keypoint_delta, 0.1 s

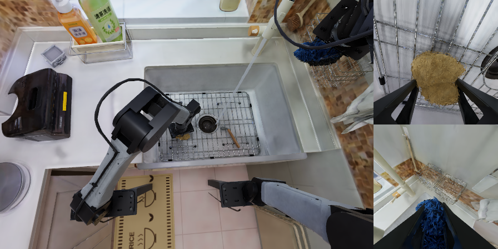R 368 251 307, 61 55 57, 69 -1 -72, 30. L -5 775 211, -2 100 -2, 94 3 34, 68. Camera 583, 3 95 31, 100 -3 0

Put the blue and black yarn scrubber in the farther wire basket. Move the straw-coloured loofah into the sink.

R501501500506500493497500500 L502499503497499500508501504
